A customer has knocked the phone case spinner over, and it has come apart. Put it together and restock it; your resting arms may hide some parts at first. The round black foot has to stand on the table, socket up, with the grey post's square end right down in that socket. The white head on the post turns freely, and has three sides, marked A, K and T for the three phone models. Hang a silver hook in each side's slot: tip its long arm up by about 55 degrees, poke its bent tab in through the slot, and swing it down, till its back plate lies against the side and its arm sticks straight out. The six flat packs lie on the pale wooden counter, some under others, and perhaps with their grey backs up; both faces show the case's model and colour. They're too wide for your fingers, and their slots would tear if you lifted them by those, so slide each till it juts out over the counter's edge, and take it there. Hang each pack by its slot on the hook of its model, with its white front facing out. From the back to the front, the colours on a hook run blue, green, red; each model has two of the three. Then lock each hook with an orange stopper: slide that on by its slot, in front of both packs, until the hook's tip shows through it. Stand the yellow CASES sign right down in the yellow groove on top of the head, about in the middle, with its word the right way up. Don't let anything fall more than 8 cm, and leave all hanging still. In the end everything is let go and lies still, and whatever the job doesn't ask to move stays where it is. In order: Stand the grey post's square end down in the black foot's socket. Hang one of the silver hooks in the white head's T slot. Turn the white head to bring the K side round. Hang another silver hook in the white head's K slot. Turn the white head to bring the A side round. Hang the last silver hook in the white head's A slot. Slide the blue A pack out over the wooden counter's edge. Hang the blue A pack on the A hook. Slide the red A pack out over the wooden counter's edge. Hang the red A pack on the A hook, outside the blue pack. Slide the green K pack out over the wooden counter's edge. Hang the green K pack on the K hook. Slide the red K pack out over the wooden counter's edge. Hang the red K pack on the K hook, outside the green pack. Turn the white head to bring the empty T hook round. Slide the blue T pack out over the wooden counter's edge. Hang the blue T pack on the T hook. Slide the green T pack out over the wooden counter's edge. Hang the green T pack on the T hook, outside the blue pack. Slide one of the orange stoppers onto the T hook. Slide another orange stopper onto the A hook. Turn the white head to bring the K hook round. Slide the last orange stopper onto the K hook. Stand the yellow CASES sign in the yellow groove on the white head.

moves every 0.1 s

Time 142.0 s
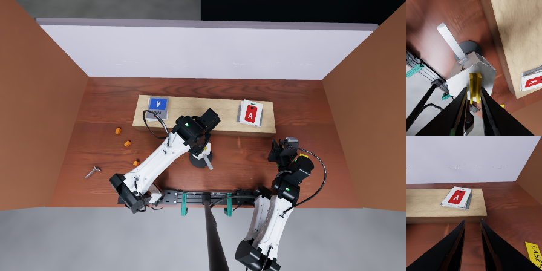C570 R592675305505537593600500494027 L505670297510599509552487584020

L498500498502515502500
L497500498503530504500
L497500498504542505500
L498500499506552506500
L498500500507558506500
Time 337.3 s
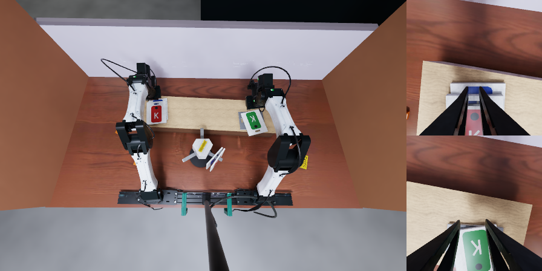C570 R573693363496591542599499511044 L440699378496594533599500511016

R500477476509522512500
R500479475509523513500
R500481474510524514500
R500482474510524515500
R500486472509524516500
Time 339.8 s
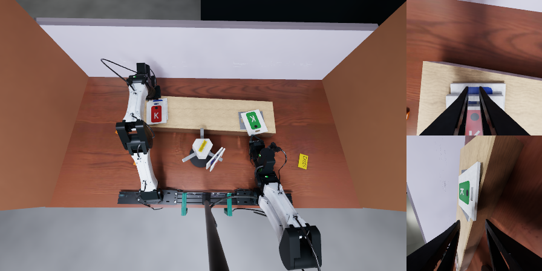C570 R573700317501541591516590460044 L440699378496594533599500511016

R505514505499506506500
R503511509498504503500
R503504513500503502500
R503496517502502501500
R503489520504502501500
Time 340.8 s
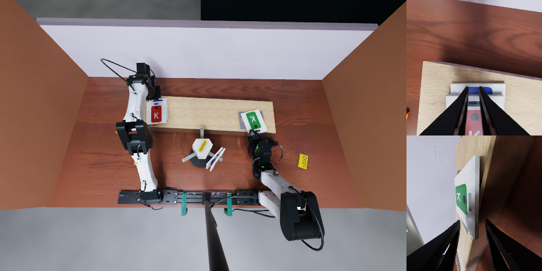C570 R573703325502543590512590457044 L440699378496594533599500511016

R503494507
R502495504
R502498501501501501500
R502501499
R502502497499501501500
R502502497
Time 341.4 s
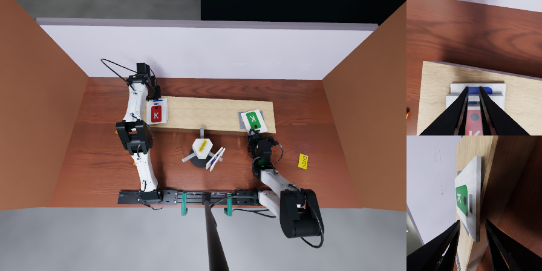C570 R573704326502543590512590457044 L440699378496594533599500511016

R502501498
R501499499
R501498499
R502499499
R502498499
R502499499
R502498499
R502498499
R502498499
R502498499
R502498499
R502498499
R502498499
hold
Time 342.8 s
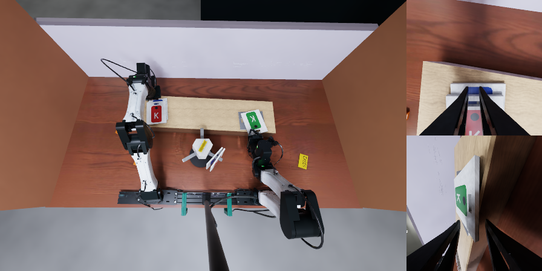C570 R573703326502543590511590457044 L440699378496594533599500511016

hold
R501501499
R501501499
R501501499
R501501499
R501501499
R501501499
R501501499
R501501499
R501501499
R501501499500500500460
R501501499500500500460
R501502499500500500481
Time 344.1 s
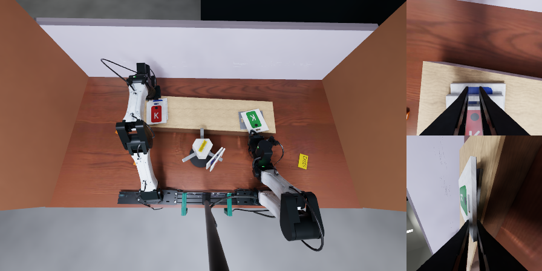C570 R573700327502539592509592461013 L440699378496594533599500511016

R501511497496500499488
R500513496495499498488
R500514496495499498489
R500514496495499498490
R500514496495499498490
R501507496495500498490
R501501496495500498490
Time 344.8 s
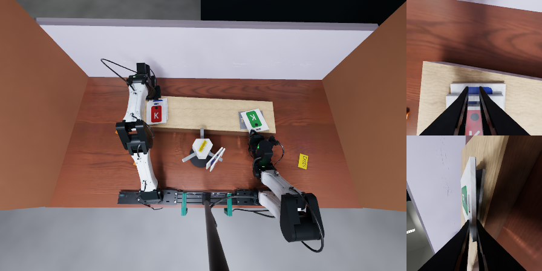C570 R574699327502538592509592462012 L440699378496594533599500511016

R500490499496500498490
R499482502496500498490
R499476506497500497490
R499474507498500498491
R496474507497499497493
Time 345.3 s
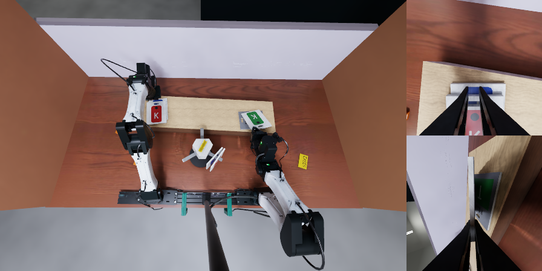C570 R574690327503542591509590458007 L440699378496594533599500511016

R491469508498498496494
R476464511499492494494
R463459515500486492494
R456459516502483491494
R456464515502483490494
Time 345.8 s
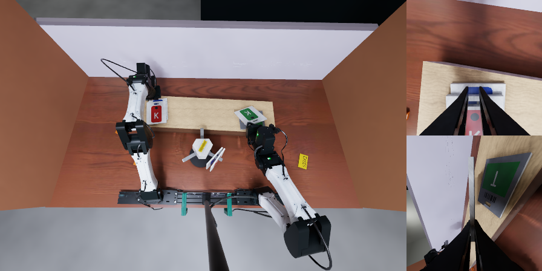C570 R563681330494549587521586453007 L440699378496594533599500511016

R459472511501484490494
R459474509501484490494
R457472508502484491494
R458472507502484491494
R458473504503484491494
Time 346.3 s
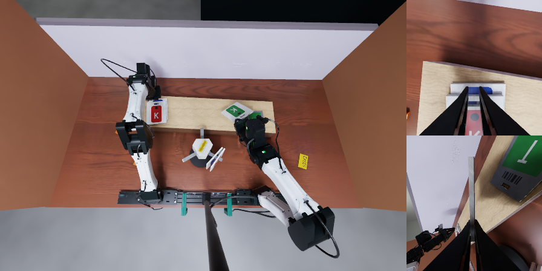C570 R546675331481554582539581456007 L440699378496594533599500511016

R456474502503483491494
R457475501503484491494
R456477500503484491494
R454480498503484492494
R454482497503484492494
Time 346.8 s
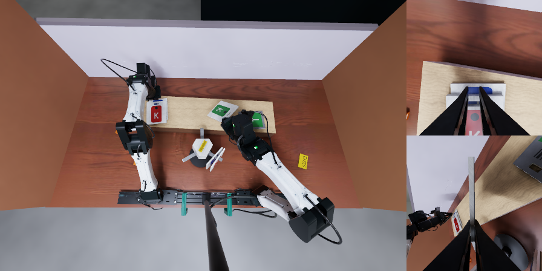C570 R529670329469558575555576465007 L440699378496594533599500511016

R454484495503484492494
R453486494503484492494
R452487492503484492494
R466488496503488494494
R466488494504488495494
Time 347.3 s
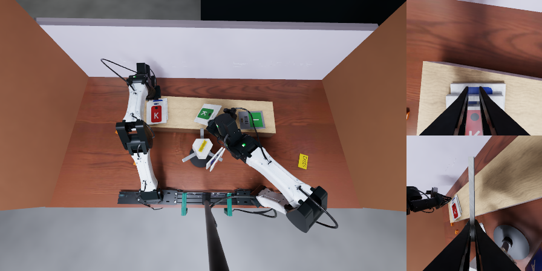C570 R514669325461562568568569476007 L440699378496594533599500511016

R463488491504487494494
R454489487503485494494
R464490491503488495494
R466490490504488495494
R463490486504487495494
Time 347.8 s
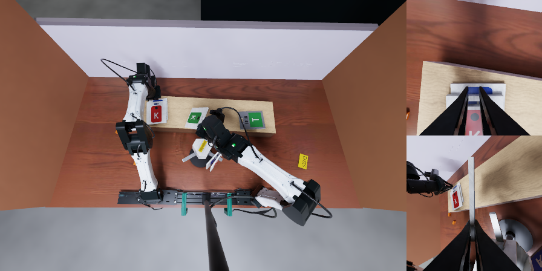C570 R501668319455565561576564487007 L440699378496594533599500511016

R456490482504485494494
R465492487503488495494
R466493486504488496494
R465492482504488495494
R458493476504485495494
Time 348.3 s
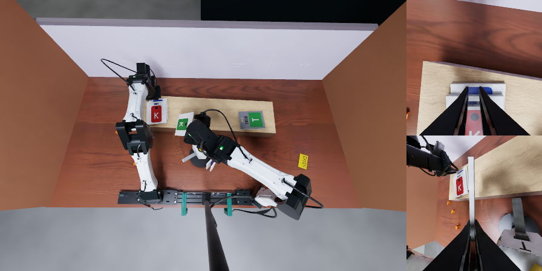C570 R488668311450569553581558501007 L440699378496594533599500511016

R466492483504488496494
R469494482504488495494
R468496478504487494494
R462496472504485494494
R467503468503484491494
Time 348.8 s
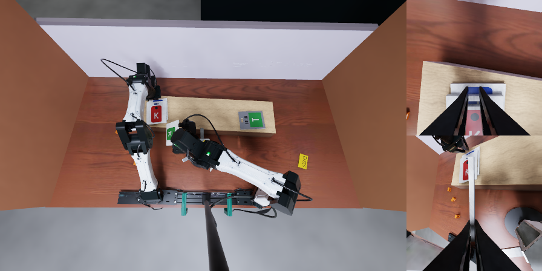C570 R476670301448573544585551515007 L440699378496594533599500511016

R474508467502484487494
R485513468502485483494
R491514470501485482494
R497514471501486482494
R499513472501486482494
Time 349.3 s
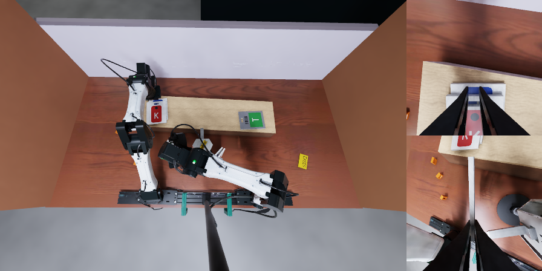C570 R476678286463588531591528530007 L440699378496594533599500511016

R501511472501485482494
R502510474502485483494
R498505483502489489494
R498503486502490490494
R499502487502490490494
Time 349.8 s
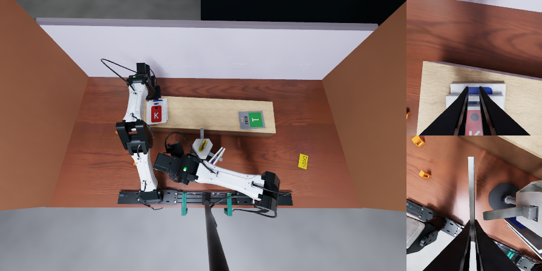C570 R481683277480595525590508542007 L440699378496594533599500511016

R499503486502490490494
R495502490502492494494
R496501493502493496494
R498500494502494496494
R499500494501494496494
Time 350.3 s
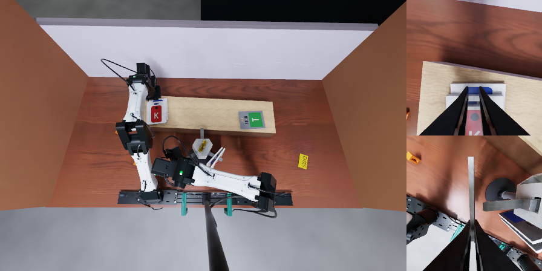C570 R484684273488597523588500548007 L440699378496594533599500511016

R498499497501495498494
R498499500501496500494
R498499500501497500494
R501499501
R503499502
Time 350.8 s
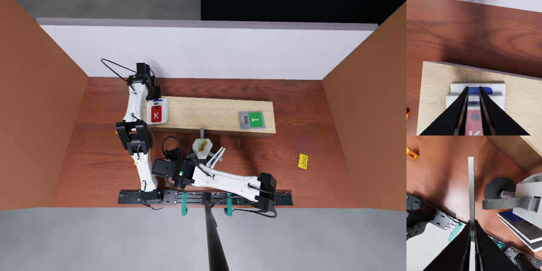C570 R484684273489597523586498550007 L440699378496594533599500511016

R502499501
R501497500
R500496500
R500496500
R500495500
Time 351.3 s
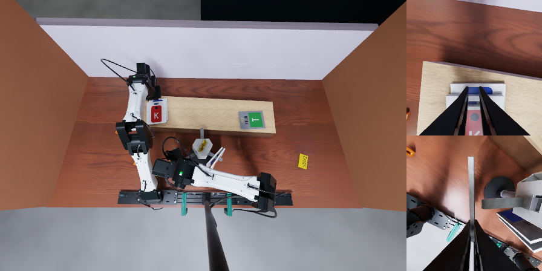C570 R485685273490597522586497551007 L440699378496594533599500511016

R499495500500498502494
R499495500500498502494
R499495500500498502494
R499495500
R499495500500499503494
R499495500
R499495500
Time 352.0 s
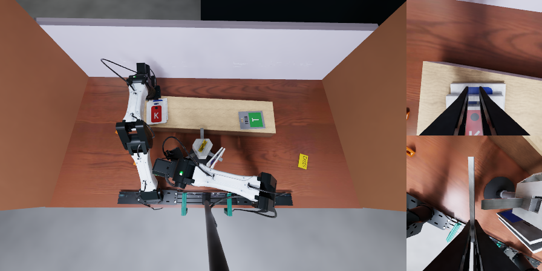C570 R485685273490597522586497551007 L440699378496594533599500511016

R499495499
R499495499
R499496499
R499497499
R499498499
R499497499
R499498499
R499497499
R499497499
R499497499
R499497499
R499497499
R499498499
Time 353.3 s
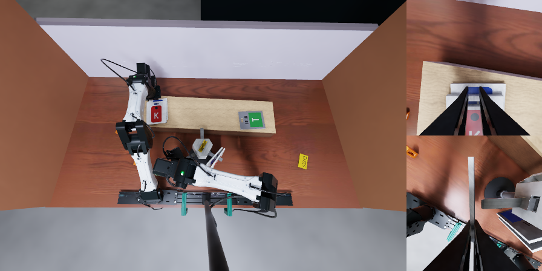C570 R485684273488597522586499552007 L440699378496594533599500511016

hold
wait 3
R501500501
R503500502
R504500503
R504500503
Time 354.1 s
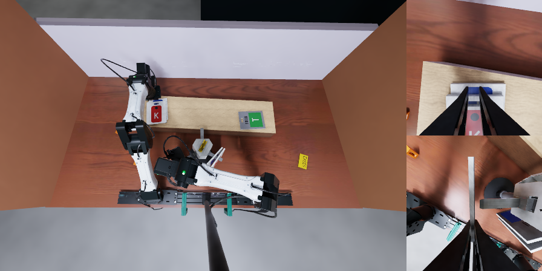C570 R486684273487597522585499552007 L440699378496594533599500511016

R502500502
hold
hold
hold
R502501501
R503501501
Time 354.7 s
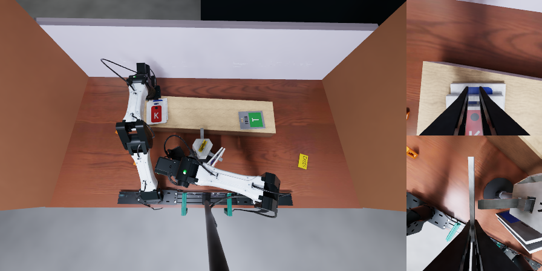C570 R486684274487597522585499552007 L440699378496594533599500511016

R504501501500499500494
R504501501
R505501501
R505501501500498500494
R506501502
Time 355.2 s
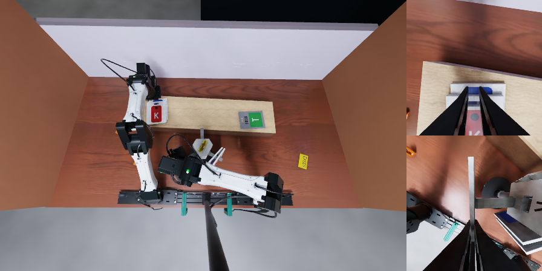C570 R488685274487597522585499553007 L440699378496594533599500511016

R506501503
R506501503
R504501502
R503501501
hold
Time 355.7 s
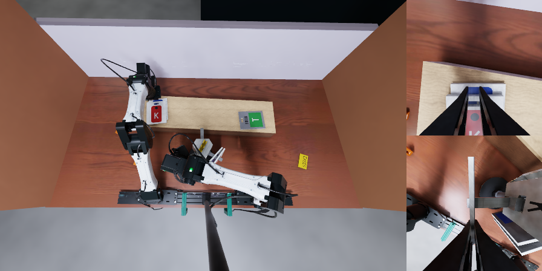C570 R490685275487597522584499554007 L440699378496594533599500511016

hold
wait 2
R502500502
R506500504
R509500506
R511500507500501500494
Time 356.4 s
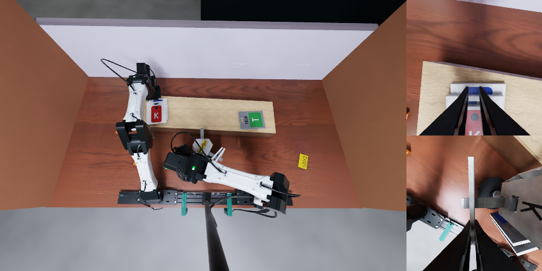C570 R492685277487597522585500553007 L440699378496594533599500511016

R511500507
R510501506
R507501504
R506501503
R506501503
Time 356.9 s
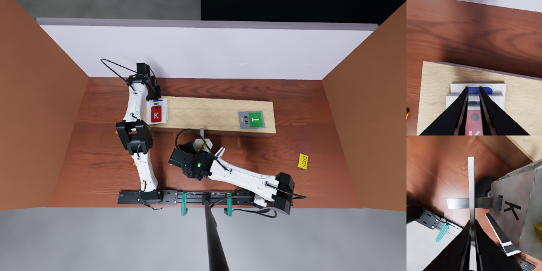C570 R496685279487597522585500553007 L440699378496594533599500511016

R507501504500500499494
R505502503
R504504503
R503503501
R502502501
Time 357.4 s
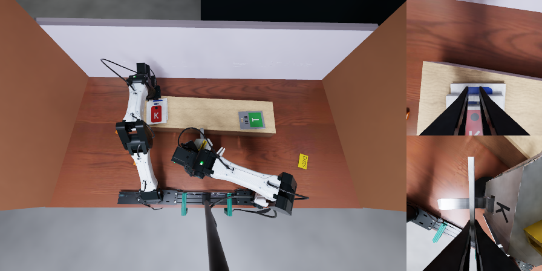C570 R498686280487597522585499552007 L440699378496594533599500511016

hold
hold
hold
R501500500499500500514
R502500500499500500510
R501500500500500500506
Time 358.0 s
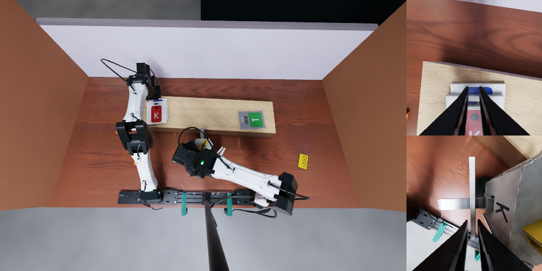C570 R499686281487597522585500553017 L440699378496594533599500511016

hold
hold
hold
hold
hold
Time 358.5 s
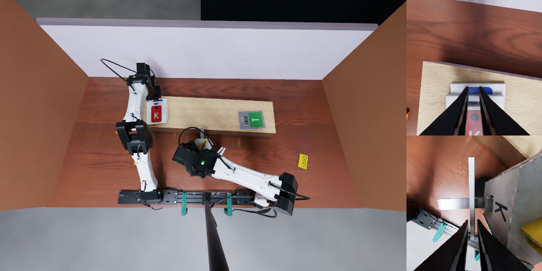C570 R499685281487597522585500553016 L440699378496594533599500511016

hold
R501496499 L500500500500499500540
R501491497 L500500500500499500540
R502484496 L501502499499499500532
R500476496 L501504498498500500514
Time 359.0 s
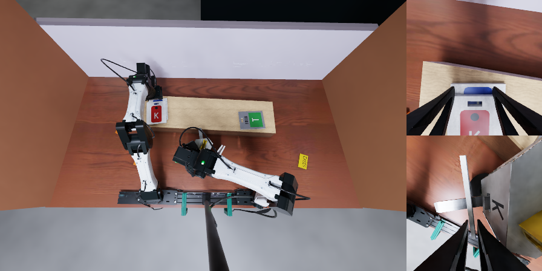C570 R501685280490597520585498553016 L440699378496594533599500511066

R494468499500503506500 L501507497498500500507
R490464501500504509500 L502510496497500500500
R487461503497507514500 L502513494496500500500
R485459506495510519500 L503516493495500500500
R487459510492512521500 L504519492495501500500
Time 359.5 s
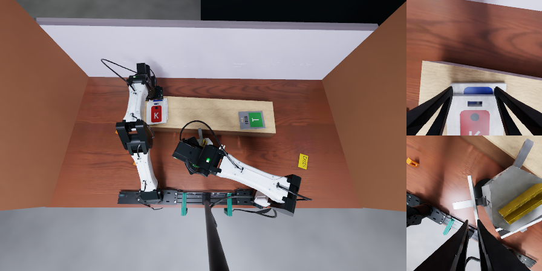C570 R498674281480596519588509547016 L440700377496594533599500511069

R489460514490514522500 L504520491495502500500
R493464519487514522500 L505520491495504500500
R496468522485514521500 L505516491496505500500
R501469524484513521500 L507512490496507500500
R503468524484513521500 L509510488495509500500
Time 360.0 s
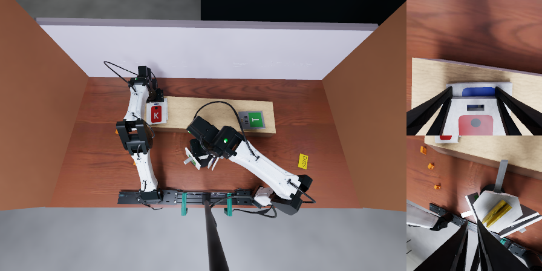C570 R500664292462592512591535524016 L440703376497595530600501508069

R505467524484512522500 L511510484494512500500
R507465524485511523500 L512510481493514499500
R502474513489506517500 L511510482493512499500
R503473512490505517500 L511509481493512500500
R506470515489506518500 L512509479493512500500
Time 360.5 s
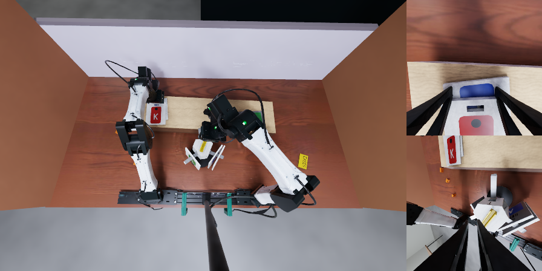C570 R505656303444583507583556504016 L441703375500596530600501498069

R506472515491506516500 L511508480493511500500
R508472516492506517500 L511507480493511500500
R510472517491506518500 L511506479492511500500
R510472516492505517500 L511506479492510500500
R512470516493505518500 L511505481493510500500
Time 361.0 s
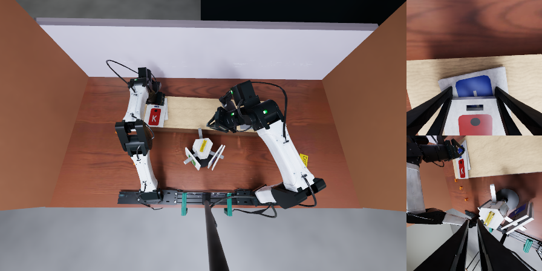C570 R513646311431571510571570490016 L442703372502596526599501489069

R513469516493505519500 L511504481494510500500
R514471517493505518500 L511503481494510501500
R515469515494504518500 L511502482494509501500
R514471513495503517500 L510501484495507500500
R513473512496503516500 L509501486496506500500
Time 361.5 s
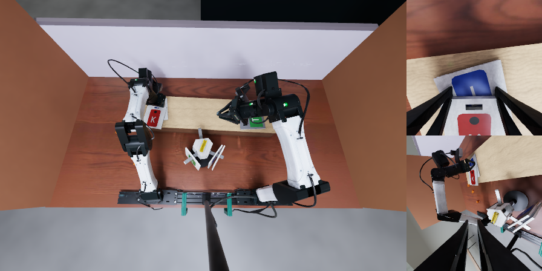C570 R522637318420557515554581480016 L443703369503597524598501482069

R510476510496502515500 L509500487496505500500
R504482506496500511500 L509500487496505500500
R503484505497500510500 L508500487496504500500
R503485505498500509500 L508499488496504500500
R505486506498500508500 L508499488497504500500
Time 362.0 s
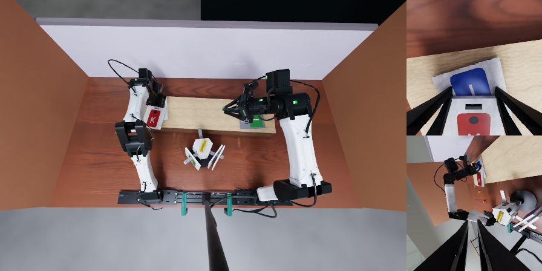C570 R526632321415549517545586476016 L444703369504597523598501481069

R504486506499500508500 L508499489497504500500
R503487505499500507500 L508499490497504500500
R503488505499500507500 L508499490497503500500
R504487505499500507500 L508498490497503500500
R503487505499500507500 L508498490497503500500
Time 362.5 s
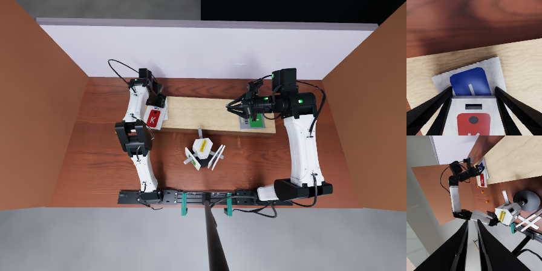C570 R529630322413545519540588475016 L444703368504597522598501480069

R501489504499499505500 L508498490497503500500
R499491504499499504500 L508498491498503500500
R498493503499499504500 L507498491498503500500
R498494503499499504500 L506498493498503500500
R498495503499499503500 L505498493
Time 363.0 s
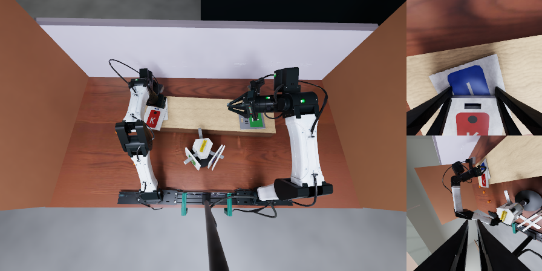C570 R529628322412544519538589474016 L444703367504598521598501479069

R499495504499499503500 L505498493
R499495504499499503500 L505498495
R499495504499499503500 L505498495
R498495503499499503500 L505498495
R498495503499499503500 L505498495
R499496502 L505498495
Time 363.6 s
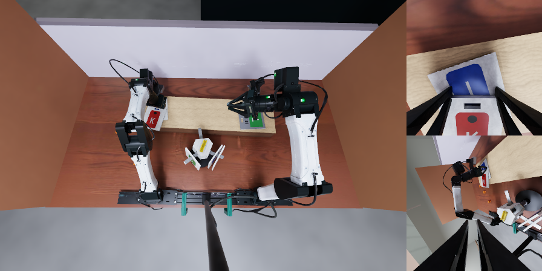C570 R529628322412543519538589474016 L445703367504598520598501478069

R499496502 L504498496
R499496502 L503498497
R499497502 L502498498
R499497502 L501498499
R499498502 L500498500
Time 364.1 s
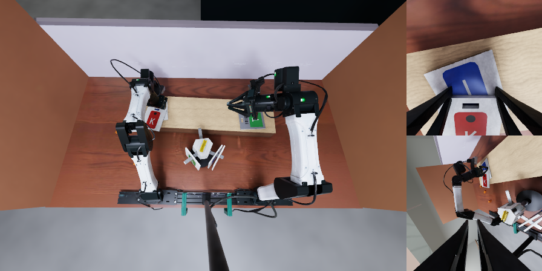C570 R529628323411542518537589474016 L446703366504598519597501477069

R499498502 L500498500
R499498501 L500498500
R499498501 L500498500
R499498501 L500498500
R499498501
R499498501 L500498500
R499498501 L500498500
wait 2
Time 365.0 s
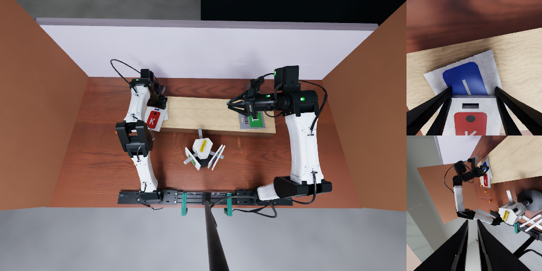C570 R529627323411541518536589474016 L446703366504598519597500477069

hold
L500491503504499500474
L499483507507499500474
L499472511511500501488
L499464516515500501500
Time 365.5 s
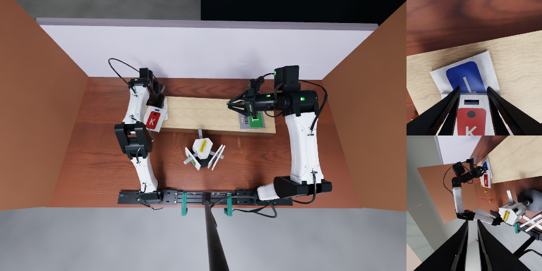C570 R529627323411541518536590474016 L446699367504597524597502477044

L501466513515503504500
L504471508514506507500
L509482499512511512500
L511489493511514516500
L510492488510515519500
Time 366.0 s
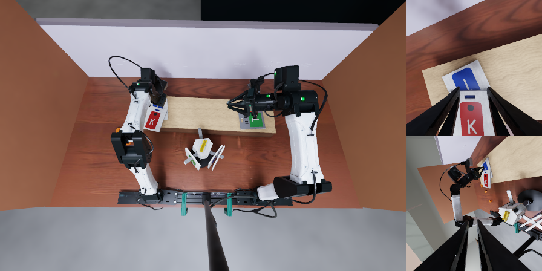C570 R529627323411541518536590474016 L451690366501591541593514466044

L507493486509515521500
L504494484509515522500
L503495483510515523500
L502496480510515523500
L502497477510514524500
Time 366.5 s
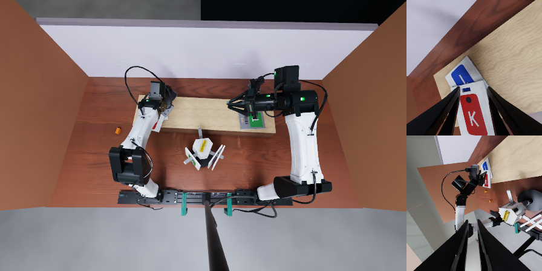C570 R529627323411541518536589474016 L457689357492583555577540450044

L500499475509513524500
L499500473509513525500
L497502471509512525500
L495504469509511525500
L493506466510510526500
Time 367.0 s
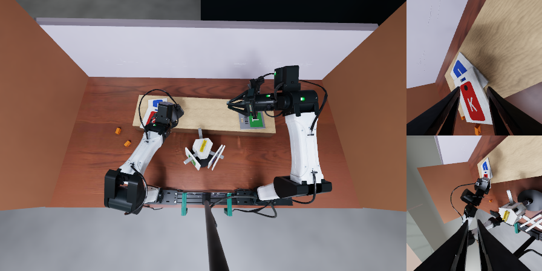C570 R529627323411541518536589474016 L460691343484571569552565445044

L491508464510509526500
L491505477506505520500
L488508480506504520500
L487511480509505521500
L484520474509506525500
